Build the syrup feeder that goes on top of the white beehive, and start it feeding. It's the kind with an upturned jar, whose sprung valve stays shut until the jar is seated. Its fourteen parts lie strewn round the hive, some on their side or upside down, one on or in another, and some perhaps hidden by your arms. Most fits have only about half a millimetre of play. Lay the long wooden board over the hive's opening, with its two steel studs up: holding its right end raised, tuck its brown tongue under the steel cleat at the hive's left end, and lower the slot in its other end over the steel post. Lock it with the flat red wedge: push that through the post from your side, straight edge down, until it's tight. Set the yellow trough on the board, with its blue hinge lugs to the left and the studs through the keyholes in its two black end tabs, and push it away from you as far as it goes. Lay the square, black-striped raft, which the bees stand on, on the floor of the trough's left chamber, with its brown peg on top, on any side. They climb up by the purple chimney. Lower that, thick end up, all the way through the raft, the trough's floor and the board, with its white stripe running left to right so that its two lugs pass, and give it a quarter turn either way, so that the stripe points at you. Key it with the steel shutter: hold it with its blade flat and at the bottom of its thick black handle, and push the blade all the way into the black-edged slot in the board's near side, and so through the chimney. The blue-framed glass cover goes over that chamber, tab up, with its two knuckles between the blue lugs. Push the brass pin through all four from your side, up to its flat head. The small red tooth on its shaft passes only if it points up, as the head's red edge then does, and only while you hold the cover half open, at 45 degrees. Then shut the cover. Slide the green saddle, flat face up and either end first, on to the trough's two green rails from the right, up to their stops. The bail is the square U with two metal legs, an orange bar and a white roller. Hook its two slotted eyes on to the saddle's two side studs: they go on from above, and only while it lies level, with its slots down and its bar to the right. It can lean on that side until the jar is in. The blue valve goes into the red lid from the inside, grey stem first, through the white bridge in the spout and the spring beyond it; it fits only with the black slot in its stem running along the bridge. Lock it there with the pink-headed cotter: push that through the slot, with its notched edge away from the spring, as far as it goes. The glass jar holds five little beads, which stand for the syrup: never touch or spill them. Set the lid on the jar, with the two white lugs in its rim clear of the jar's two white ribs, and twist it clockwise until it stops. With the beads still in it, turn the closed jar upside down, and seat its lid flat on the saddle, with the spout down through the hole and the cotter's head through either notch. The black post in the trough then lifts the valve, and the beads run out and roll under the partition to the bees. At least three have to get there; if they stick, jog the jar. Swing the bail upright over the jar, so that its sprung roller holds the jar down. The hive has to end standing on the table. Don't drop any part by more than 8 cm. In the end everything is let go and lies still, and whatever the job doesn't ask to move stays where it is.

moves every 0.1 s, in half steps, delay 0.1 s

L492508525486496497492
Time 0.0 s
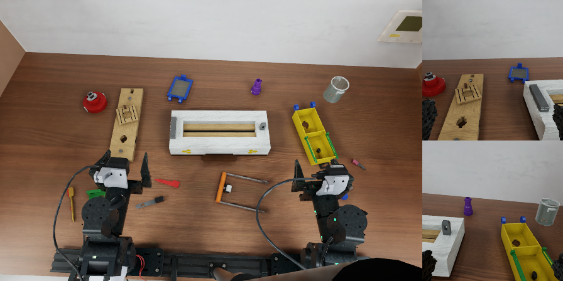C563 R573663320497507600600494504090 L451662325506506600600504494089

L482518549471490494492
L477526566457488493489
L473498570463484493492
L469476574471484492488
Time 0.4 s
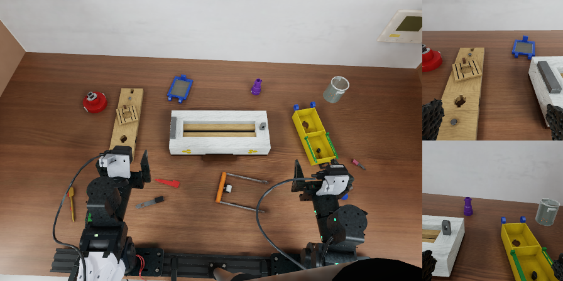C563 R573663320497507600600494504090 L450671330504526597600502495079

L468474579473482492492
L468478581473482492488
L470482580471482492492
L468484581471482492500
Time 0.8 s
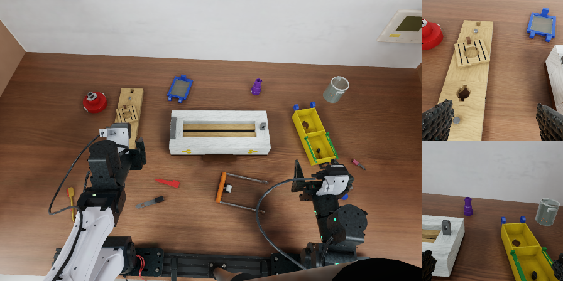C563 R573663320497507600600494504090 L446677342499553585600498503061

L468480585473482492500
L468482587473482494492
L468484589473482494492
L466486589471482494488
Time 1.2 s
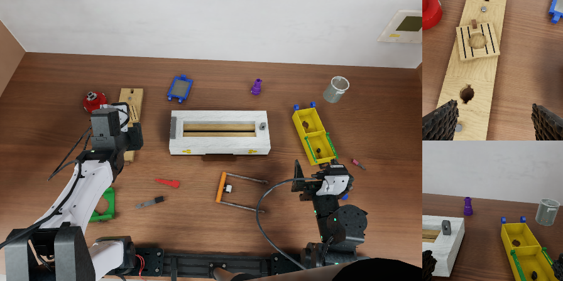C563 R573663320497507600600494504090 L443681353495573568599496511054

L466486591471482494492
L467488593474482496488
L467490593474482496492
L466494591472482496492
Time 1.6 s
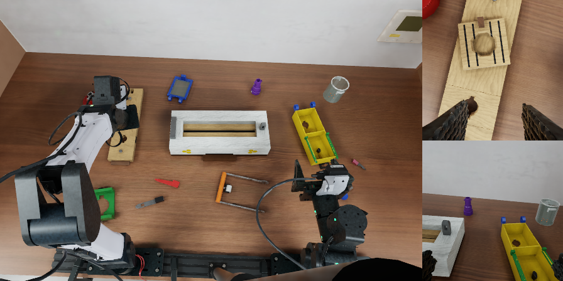C563 R573663320497507600600494504090 L439684364494588546598497519039

L466494591472482496495
L473488572488486499500
L475490566492486499500
L476490556488486499500
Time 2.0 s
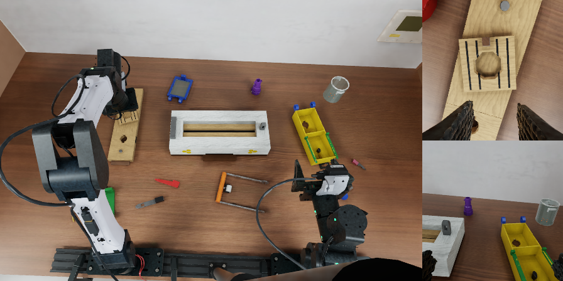C563 R573663320497507600600494504090 L436687374494596527597499525033

L475496564488486499500
L478498550492490501500
L481502537500492500500
L482502529504494502500
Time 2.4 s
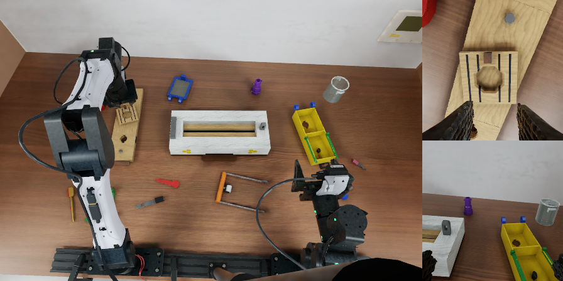C563 R573663320497507600600494504090 L435689379495599516596500529033

L484504525504494502500
L486506525504496502500
L486506525
L486504525504496502500
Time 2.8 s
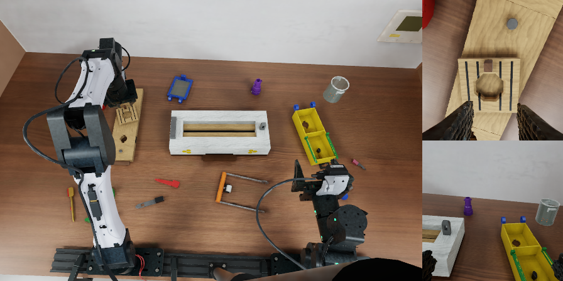C563 R573663320497507600600494504090 L434691381495599514595501530033

L486504527504496502500
L486500525506496502500
L487496521506496502500
L487492519506496502500
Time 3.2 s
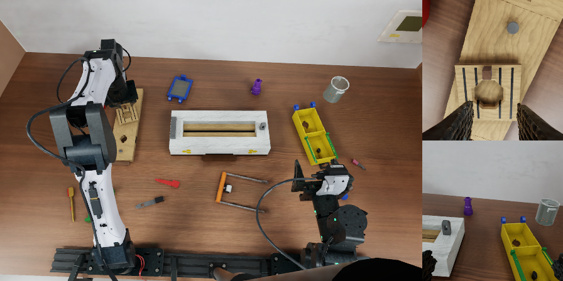C563 R573663320497507600600494504090 L434693382495599514595501530033

L487492519506496502500
L487492519506496502500
L487492519506496502500
L491492515504496502500
L495494510
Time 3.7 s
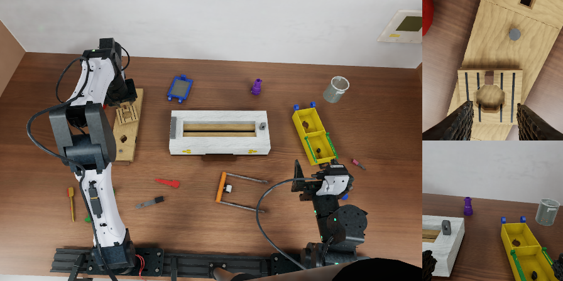C563 R573663320497507600600494504090 L433693383495599515595500531033

L496498504
L498500500
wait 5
L498508500
L496516500502500498500
L494520502
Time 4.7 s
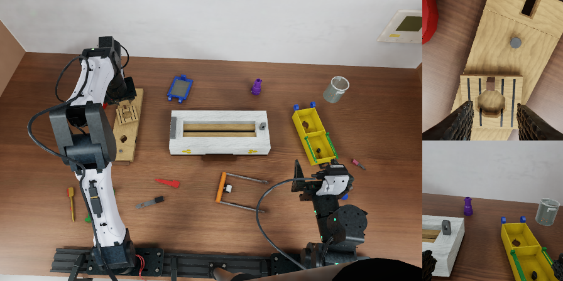C563 R573663320497507600600494504090 L432692385494598517595501532033

L498522494
L501528488
L503534488496502496500
L503540488494502496500
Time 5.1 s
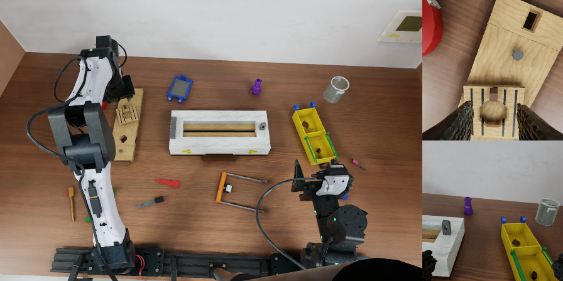C563 R573663320497507600600494504090 L430693387493598520594500533033

L503540484494502496500
L505534484494502496500
L507528483494502496500
L507522483494502496500
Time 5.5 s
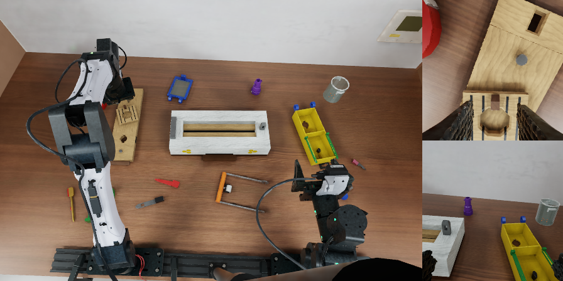C563 R573663320497507600600494504090 L430695387493598520594500534033

L507522483494502496500
L507522483494502496500
L507522483494502496500
L505516488496502496500
L504508494
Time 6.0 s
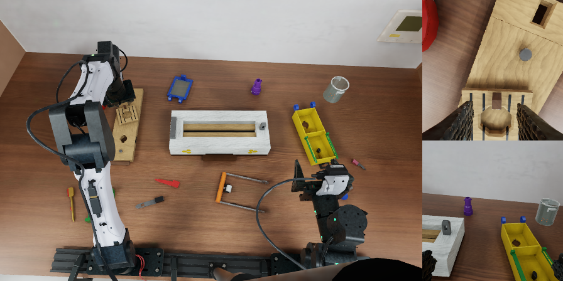C563 R573663320497507600600494504090 L430697386493598518594500534033

L504502498
hold
hold
hold
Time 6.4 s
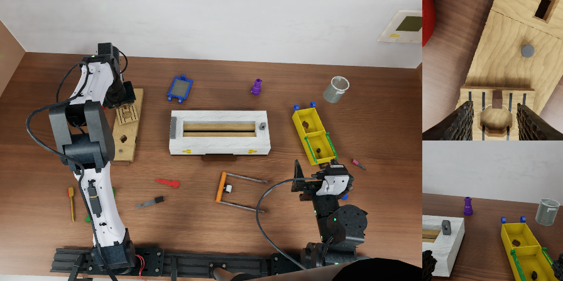C563 R573663320497507600600494504090 L430698385494598517594500534033

L500500502
L500502502
hold
L500506500
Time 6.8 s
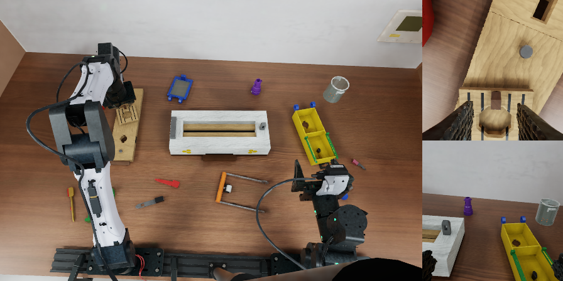C563 R573663320497507600600494504090 L430698385495598518594499533033

L500506500
L500508500
L500510502
L500514502
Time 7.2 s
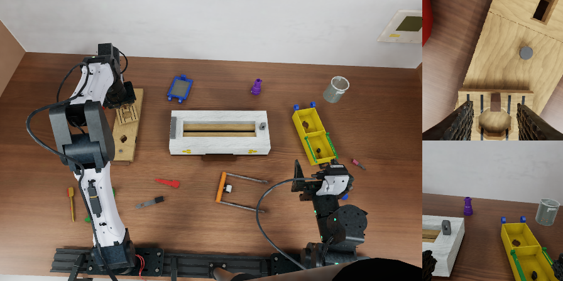C563 R573663320497507600600494504090 L430699386495598518594499533033

L500518502
L498524500
L500522498
L500518496
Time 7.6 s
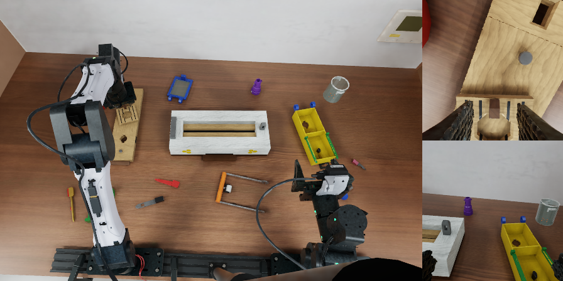C563 R573663320497507600600494504090 L430700386494598519594499533033

L500512498
L500508498
L500508498
L500508498
L498508498
L498506498
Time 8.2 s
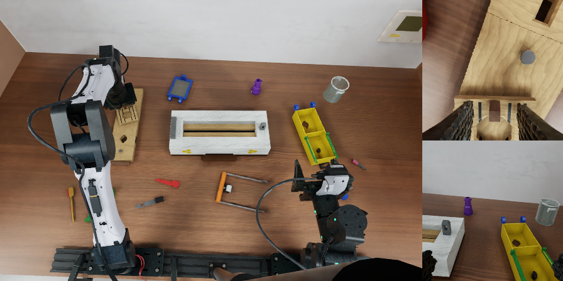C563 R573663320497508600600494504090 L430701386495598518594499533033

hold
hold
hold
L500500500500500500468
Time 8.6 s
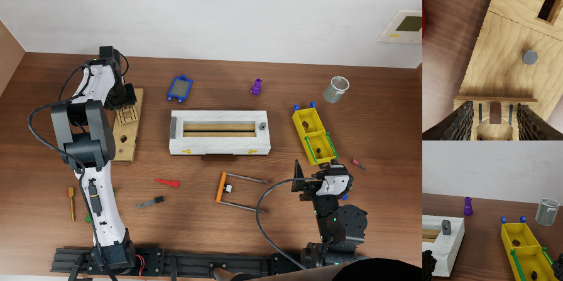C563 R573663320497508600600494504090 L430702386495598518594499533033

L500500500500500500468
L500500500500500500490
L500500500500500500494
L500500500500500500494
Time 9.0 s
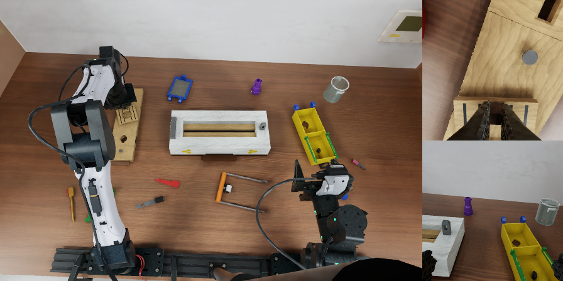C563 R573663320497508600600494504090 L430702386495598518594499533007

L500500500500500500494
L502484502
L504470502500502502494
L504454504
L505440512
L504442522510502503494
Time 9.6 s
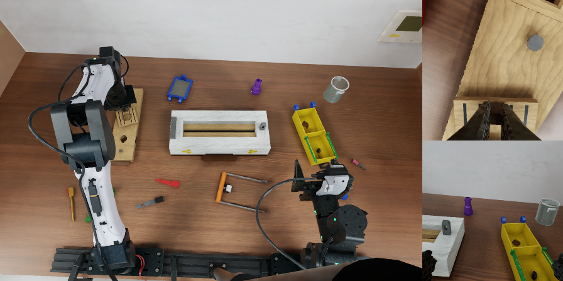C563 R573663320497508600600494504090 L431701383495599513594500533007

L502452524512502503494
L503460518510502503494
L503462518510502503494
L501462518510500501494
L501462518510500501494
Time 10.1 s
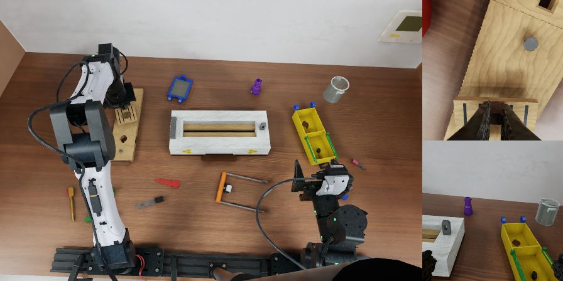C563 R573663320497508600600494504090 L430699384495599514594500533007

L501464516508500501494
L501472512506500502494
L503480508
L502486504
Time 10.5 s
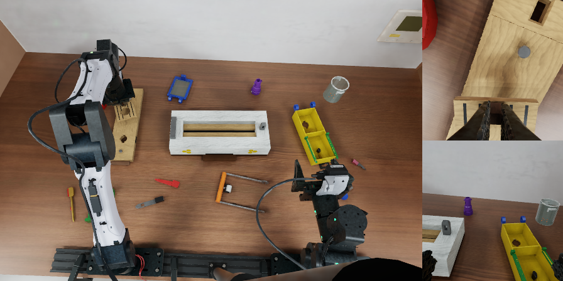C563 R573663320497508600600494504090 L430696386495599516594500533007

L502488502
L502488502
L502490502
L502492502
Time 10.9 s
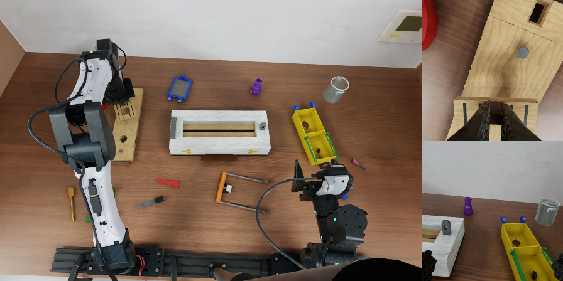C563 R573663320497508600600494504090 L430696386495598517595499533007

L500492500
L500494500
hold
hold
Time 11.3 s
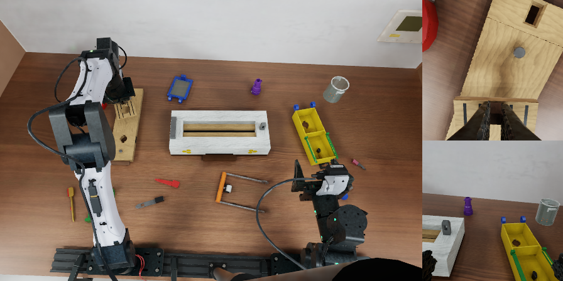C563 R573663320497508600600494504090 L431694386495598518595499532007

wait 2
L530506498500512500494
L560510496498522498494
L578514492498528498494
L585524486494534496494
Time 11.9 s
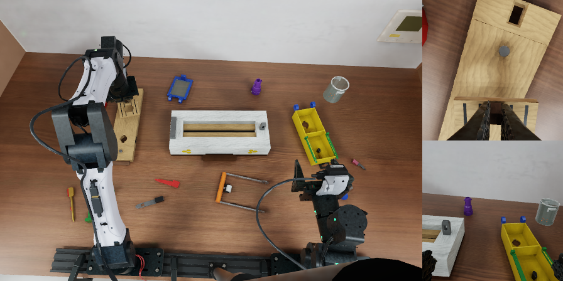C563 R573663320497508600600494504090 L434693387495598519596499529007

L585532482490534497494
L579534482490534497494
L571544481490530497494
L557552480490526497494
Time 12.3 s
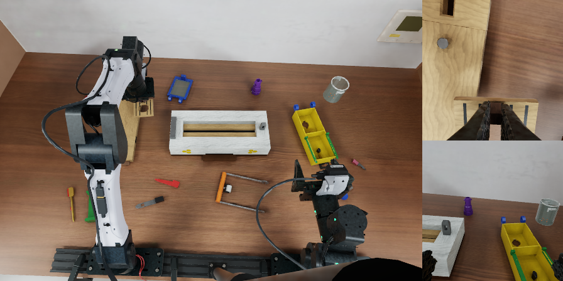C563 R573663320497508600600494504090 L449693387497598520599500511007

L543556481490520495494
L531552480490516495494
L519556481490510497494
L511562479488506497494
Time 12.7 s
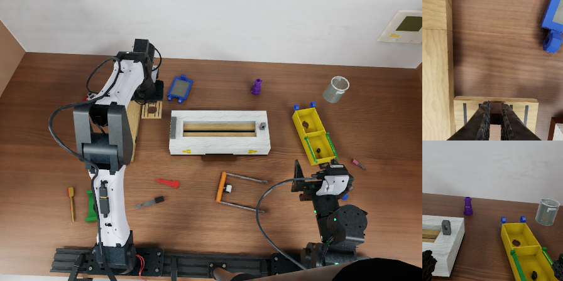C563 R573663320497508600600494504090 L455695387499598521600500502007

L507562479488504497494
L505562480488504497494
L505564480486504497494
L502566478486504497494
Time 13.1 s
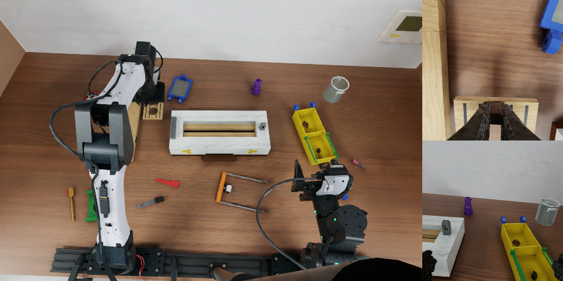C563 R573663320497508600600494504090 L456697388500598521600500501007

L503570480486504497494
L502572478486504497494
L502570476484502497494
L502568474484502497494
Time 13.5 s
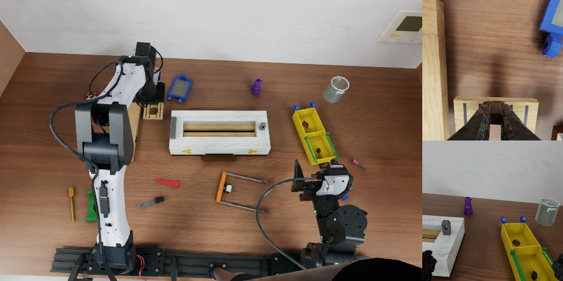C563 R573663320497508600600494504090 L456698388500597523600500501007

L502566474484502497494
L502564474484502497494
L502562476484502497494
L503554480486502497494
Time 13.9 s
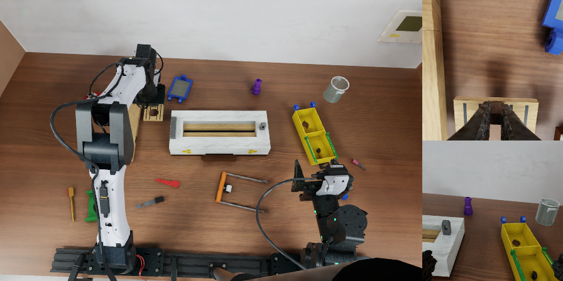C563 R573663320497508600600494504090 L456700387500598521600500500007

L501538486490502497494
L499518492
hold
hold
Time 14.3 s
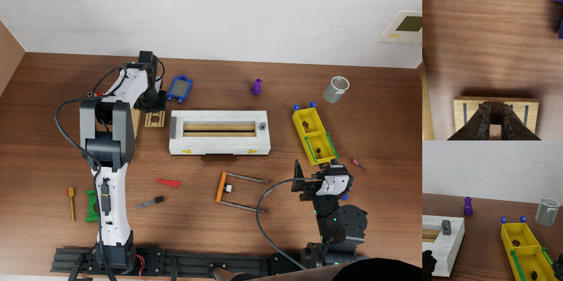C563 R573663320497508600600494504090 L456706385501599516600499499007

hold
L502502500500500500517
L502502500500500500517
L500502498500500500513
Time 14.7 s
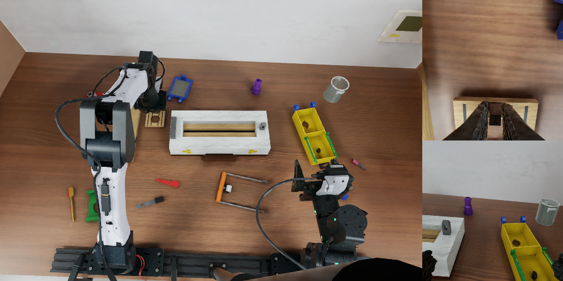C563 R573663320497508600600494504090 L457706385501599516600499499010

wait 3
L498492498
L500484498
L500476496
L498468496
L498452496
L498438496
L475426492510498501520
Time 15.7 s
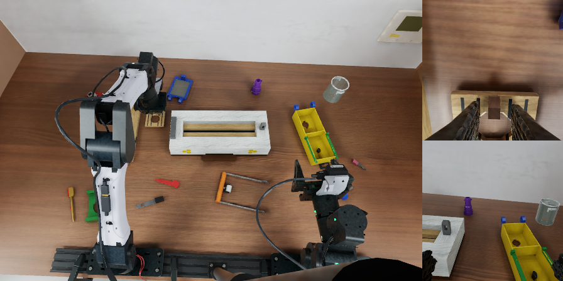C563 R573663320497508600600494504090 L457706383502599514600498499023

L451414490518498501520
L458418495518500501510
L443430488518500501521
L438448476518500501520
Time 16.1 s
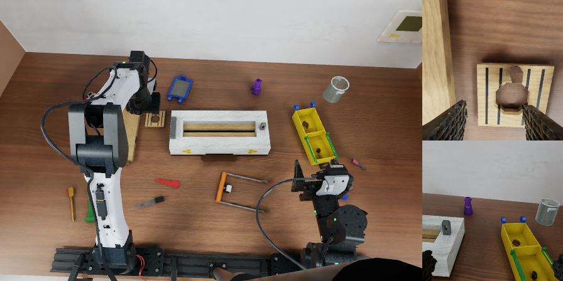C563 R573663320497508600600494504090 L452700379501599514600499500048

L435456467516502501510
L432450469516502501527
L440448476518504501527
L448452480516504501513
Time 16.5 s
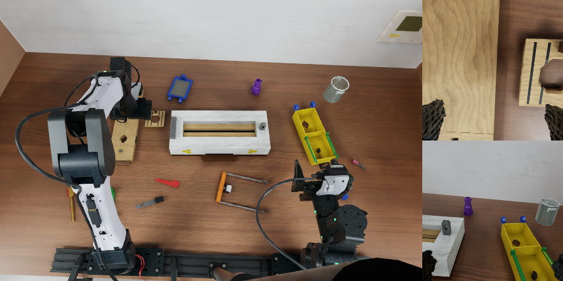C563 R573663320497508600600494504090 L441699373501598518600499500083

L459456485514504501500
L469458490514504501500
L480468499512502501500
L488476505512502501500
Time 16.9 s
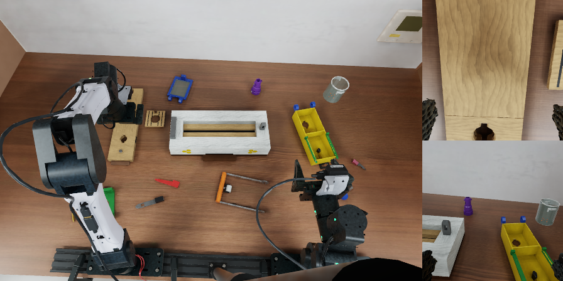C563 R573663320497508600600494504090 L435698369502598521600498499089

L491480509510502501500
L492482507508500501500
L491484509508500501500
L491490509508500501500
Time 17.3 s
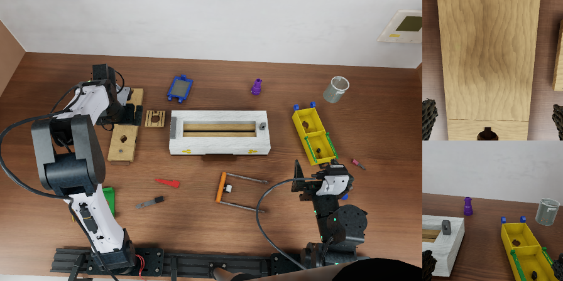C563 R573663320497508600600494504090 L434699369502597523600499498089

L490490507508500501500
L492488505
L494484504
L494480506
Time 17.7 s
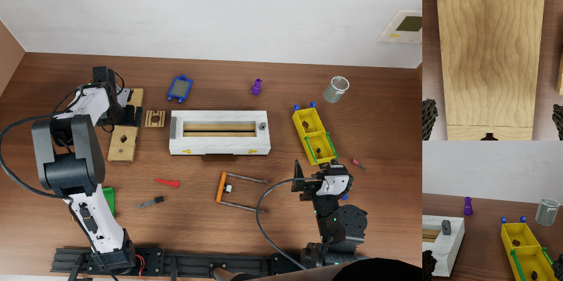C563 R573663320497508600600494504090 L434701369501597524600499498089

L494480506
L494480506
L494480506
L494480506
L496480506
L498482506
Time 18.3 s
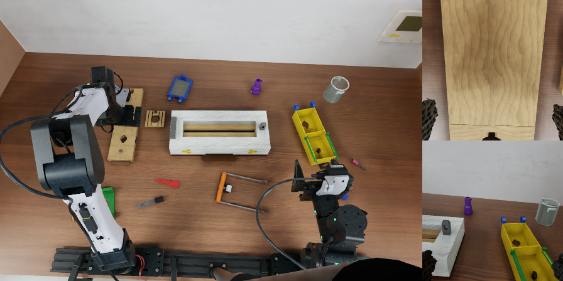C563 R573663320497508600600494504090 L433700369501597525600499498089

L500488506
L500494504
L500496504
L500496502
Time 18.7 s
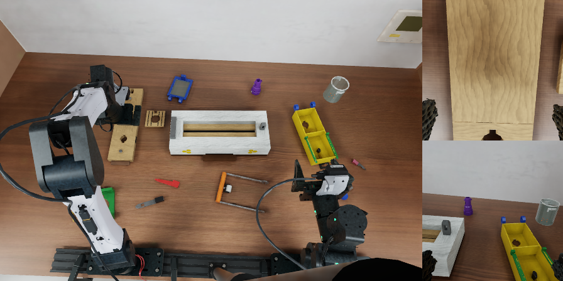C563 R573663320497508600600494504090 L433699370501597526600499498089

L500496504
L500496504
L500498504
L500496504
L500498504
L500498504
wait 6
L500508502
L498516504
L498520504
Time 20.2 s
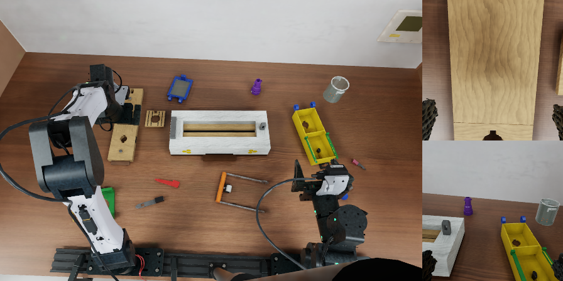C563 R573663320497508600600494504090 L433698370501596527600499498089

L498528502
L498534500494498498500
L498540498492498499500
L498544496492498499500
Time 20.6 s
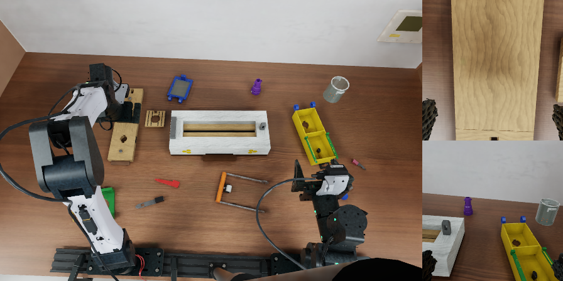C563 R573663320497508600600494504090 L432698372501596529600500498089

L498540496492498499500
L500536494492498499500
L499534492492498499500
L499534492492498499500
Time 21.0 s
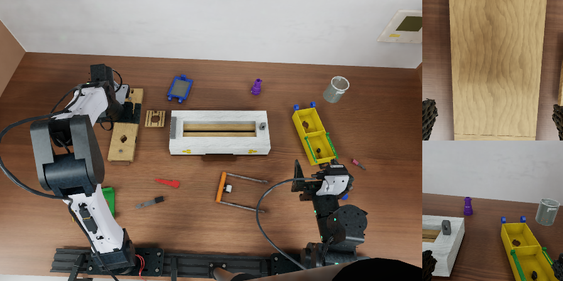C563 R573663320497508600600494504090 L432699372501596529600500498089

L499534492492498499500
L499534492492498499500
L500528494494498498500
L500516494
L498506496
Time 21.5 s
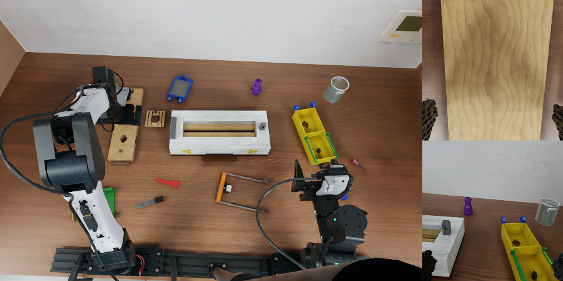C563 R573663320497508600600494504090 L433702372501596527600499498089

L498506494
L500506496
L500506496
L500506494
L500504496
L500504496
L502504496
L502504496
L502504496
L502504496
L502506496
L502506498
L502508500
